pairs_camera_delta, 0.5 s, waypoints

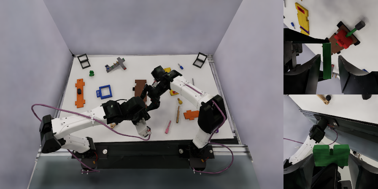R 6 63 864, -65 55 52, 74 62 26, 63. L -1 84 847, 53 15 84, -68 67 31, 36. Camera 961, -1 -51 -86

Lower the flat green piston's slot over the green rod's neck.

R: position x=+0 y=+0 z=-1 rotation rx=-0.3 ry=-0.2 rz=-0.3 grip=-41 | L: position x=+6 y=+2 z=+4 rotation rx=-0.6 ry=+0.2 rz=-0.1 grip=-1
